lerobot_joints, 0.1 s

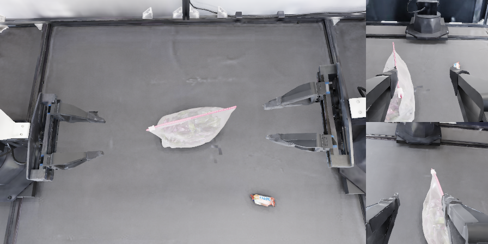R joints -2 -41 55 -1 3 -4, 9 -131 282, 4 96 -29, 100 -2 7, 41. L joints -2 -41 75 -5 -31 3, 2 162 234, 2 -100 -5, -100 -2 2, 51. Camera -117 5 680, 30 1 -95, -1 -100 -2
{"right_j1.pos": -1.7, "right_j2.pos": -41.5, "right_j3.pos": 55.5, "right_j4.pos": -0.6, "right_j5.pos": 3.0, "right_j6.pos": -4.0, "right_grip.pos": 73, "left_j1.pos": -2.3, "left_j2.pos": -40.9, "left_j3.pos": 75.0, "left_j4.pos": -5.0, "left_j5.pos": -30.9, "left_j6.pos": 3.2, "left_grip.pos": 91}

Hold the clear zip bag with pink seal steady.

{"right_j1.pos": -5.2, "right_j2.pos": -26.8, "right_j3.pos": 39.5, "right_j4.pos": 6.1, "right_j5.pos": 21.2, "right_j6.pos": -15.2, "right_grip.pos": 53, "left_j1.pos": 0.4, "left_j2.pos": -24.8, "left_j3.pos": 77.4, "left_j4.pos": -4.7, "left_j5.pos": -46.4, "left_j6.pos": 1.7, "left_grip.pos": 83}
